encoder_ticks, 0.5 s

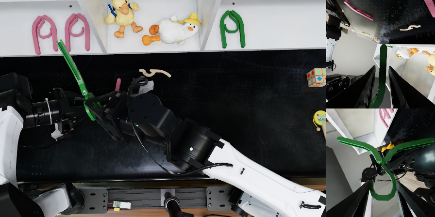R joints 58 76 62 -8 -11 103, 212 130 306, 34 87 -37, -42 -21 -88, 46. L joints 18 81 54 -67 67 -101, 252 164 191, 25 -89 -38, 90 36 -26, 24. Camera 67 -9 891, 24 -2 -97, -2 -100 1
2703,2913,2758,1958,1924,3225,46,2249,2975,2661,1287,2816,898,24

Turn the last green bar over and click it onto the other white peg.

2678,2884,2702,1972,1894,3122,1,2324,3025,2717,1115,2804,1090,86
